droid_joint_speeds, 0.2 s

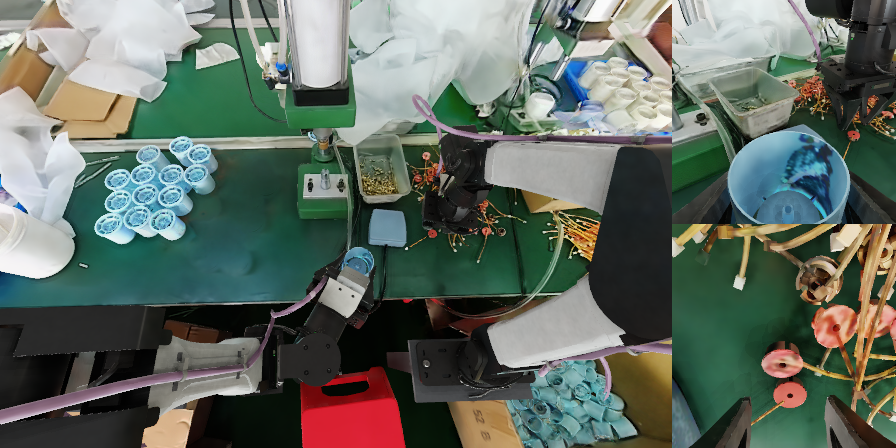R joints 4 98 51 -42 0 17, 270 -292 34, 1 0 -100, -22 -98 0, 37. L joints -87 119 41 66 -57 -9, 159 -104 125, 86 -50 -11, -50 -87 -2, 51. Camera 21 -61 604, 42 -2 -91, -2 -100 1

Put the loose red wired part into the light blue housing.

[0.00, 0.05, -0.04, 0.09, 0.00, 0.00, 0.60, 0.00, 0.00, 0.00, 0.00, 0.01, 0.00, 0.55]
